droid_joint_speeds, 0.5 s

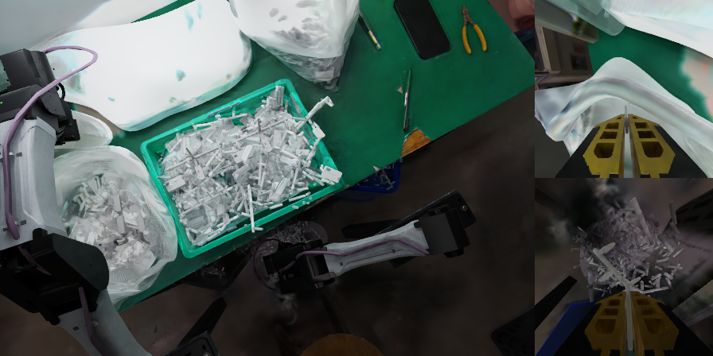R joints 79 206 105 15 2 -61, 63 -38 -494, 4 5 -100, 65 76 6, 4. L joints -10 145 133 -62 -33 8, 552 308 68, 32 50 -80, -13 -82 -56, 4. Camera 152 0 749, 15 -8 -99, -48 -88 0

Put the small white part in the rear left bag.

[0.00, 0.00, -0.01, 0.01, 0.00, 0.00, 1.00, 0.00, 0.00, 0.00, 0.00, 0.00, 0.00, 1.00]
